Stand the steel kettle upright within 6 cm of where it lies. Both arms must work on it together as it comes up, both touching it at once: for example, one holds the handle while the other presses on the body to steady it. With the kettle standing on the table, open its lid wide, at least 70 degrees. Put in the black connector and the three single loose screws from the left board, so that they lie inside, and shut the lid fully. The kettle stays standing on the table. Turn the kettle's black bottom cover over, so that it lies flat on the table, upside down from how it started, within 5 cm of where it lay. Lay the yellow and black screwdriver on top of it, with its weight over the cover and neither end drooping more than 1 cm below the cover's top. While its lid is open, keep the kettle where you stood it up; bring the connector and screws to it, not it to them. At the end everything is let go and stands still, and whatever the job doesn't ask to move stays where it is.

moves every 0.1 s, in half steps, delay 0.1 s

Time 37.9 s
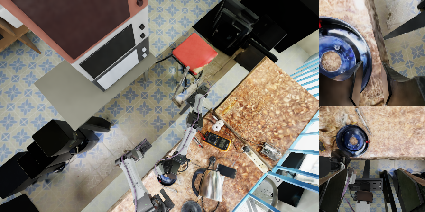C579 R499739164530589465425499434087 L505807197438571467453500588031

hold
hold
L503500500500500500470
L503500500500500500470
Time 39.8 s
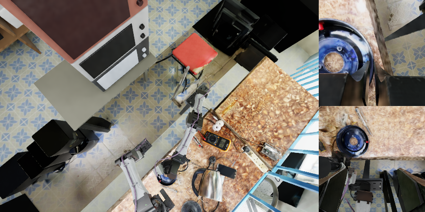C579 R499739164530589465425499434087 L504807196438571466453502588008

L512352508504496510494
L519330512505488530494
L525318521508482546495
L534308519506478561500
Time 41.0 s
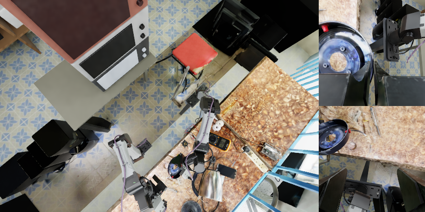C579 R495742180552577462441500419087 L523769207419537454441446561006

R556468572455432446500 L549296516482480574496
R564464578452430446500 L550300517482478574496
R566458579450430445500 L551302518481478573496
R570456577450430445500 L550304517479478571496
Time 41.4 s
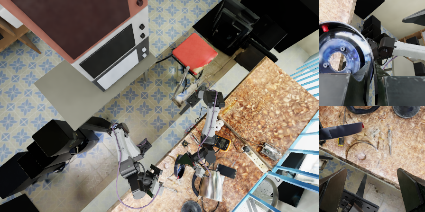C579 R499743190575559469464496407087 L530757209420517443451428549006

R573454580452430443500 L553304514481476570496
R577458576452430443500 L554310510482474568496
R575454572450432442500 L555314508482470568496
R577448565452434440500 L551322504482470566496
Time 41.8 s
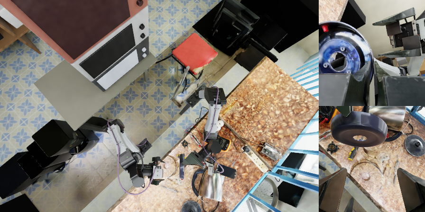C579 R507743202593534487492482402087 L537744210426496433470413538006

R578446560453436439500 L550330503482468566496
R579448550460452449500 L540354505479476549496
R576448545468466456500 L530376512475482532496
R553444526475482465500 L520392519474488519496
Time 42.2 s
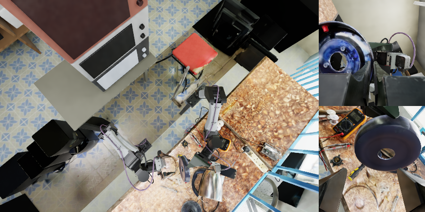C579 R521744212598512518522463410087 L542733207440481422491405530006

R531452496485498475500 L515400522472492512496
R514462483492508482500 L513404524472494509496
R505470489495506487500 L512404525472494506496
R504478490498506490500 L508414524473496505496
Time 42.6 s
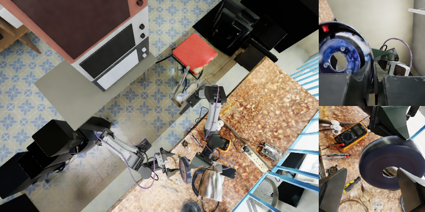C579 R526740215597505525524454414087 L543729207443478421495405531006

R501482493498506493500 L506434517477496503496
R501486493498504493500 L504462507486498500496
R500490497 L503486497
R500494500 L500496494
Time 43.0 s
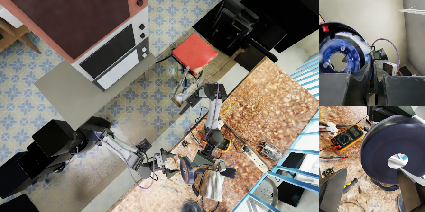C579 R526739214597502523521453414087 L544720210445469423496409540006

L500502494
L500506494
L500510494
L500510494
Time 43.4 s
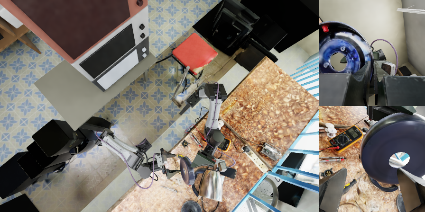C579 R527738214597501522520453414087 L544718210445467423496409542006

L500510494
L500510494
L500510494
L501512496
L500512494
L500512494
L501512496
L501510496
L500510497
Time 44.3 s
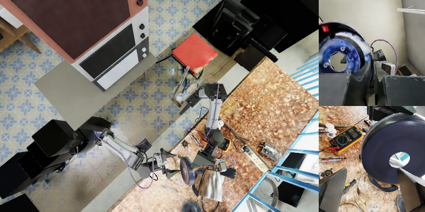C579 R526738214597501522520452414087 L544718210445467423496409542006

L500508497
L500508497
L500506497
L500506497
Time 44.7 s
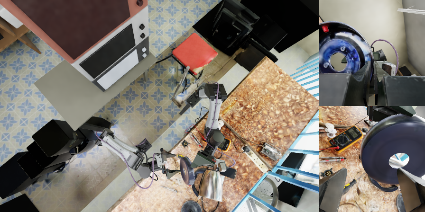C579 R526738214597501522520452414087 L544719210445468423496409541006

hold
hold
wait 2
R506496497500508506500
R513490493500516508500
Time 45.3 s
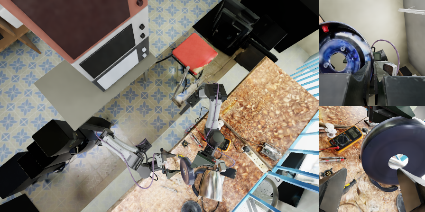C579 R526738214598501522520452414087 L544720210445468423495409541006

R518484495500516508500
R522476494499514504500
R521482490497510503500
R518488492499508501500
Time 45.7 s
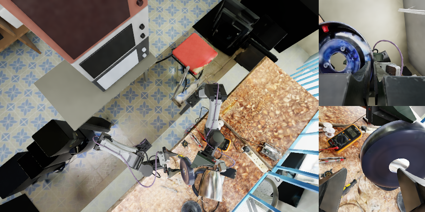C579 R529737215598504518518454413087 L544720210445468423495409541006

R517484494
R516480498
R517480497
R520478497496500493500
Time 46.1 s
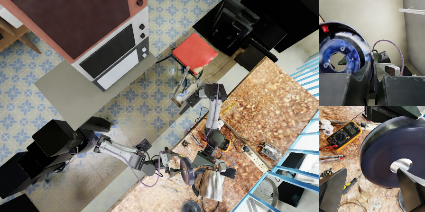C579 R531739214599507516517455412087 L544720210445468423495409541006

R521480495496500493500
R523480497496498490500
R520482497496498490500
R520486497496498493500
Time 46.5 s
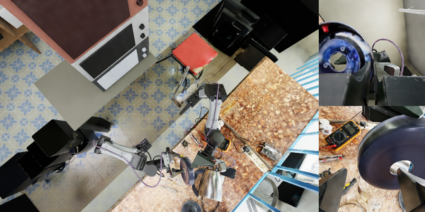C579 R532740214599507515517455412087 L544720210445468423495409541006

R521496498497498494500
R520498499
R516500501
R513494501
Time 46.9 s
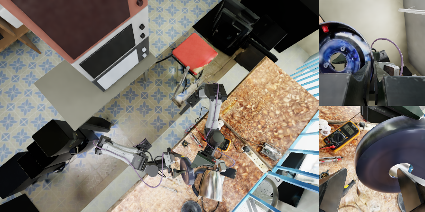C579 R534740213599507516517454413087 L544720210445468423495409541006

R511492500
R508490500
R508490500
R508492500
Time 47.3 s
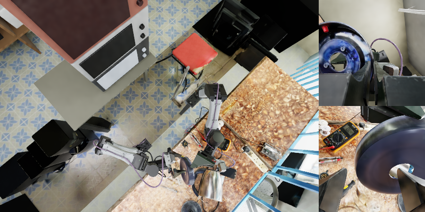C579 R535741213599506516517454413087 L544720210445468423495409541006

R508492500
R507494501
R504496501
R501496501
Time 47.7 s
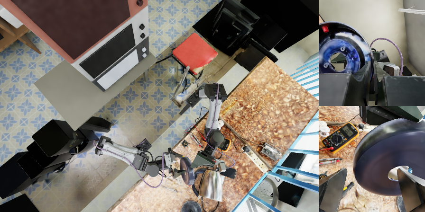C579 R536740213599505516516454413087 L544720210445468423495409541006

hold
hold
hold
R500502500499500501460
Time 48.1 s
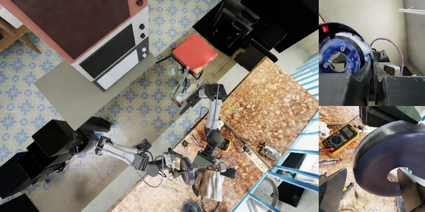C579 R536739213599504516516453413087 L544720210445468423495409541006

R500500500500500503460
R500500500500500503469
R500500500500500500480
R499500501500500500480
